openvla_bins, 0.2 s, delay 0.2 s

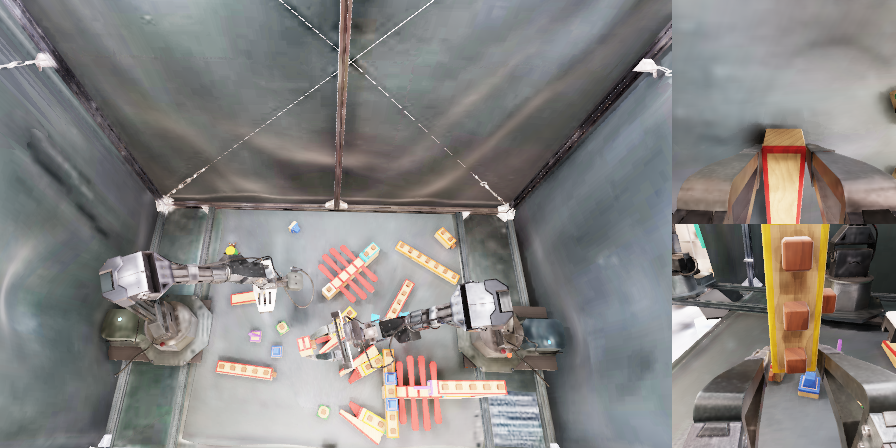R -73 329 1048, -97 22 -10, -24 -87 43, 30. L -214 220 1236, -1 43 90, 13 89 -43, 31. Camera 1235, 2 -43 -90

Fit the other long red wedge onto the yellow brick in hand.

127 121 127 143 126 132 0 132 118 110 128 128 128 0
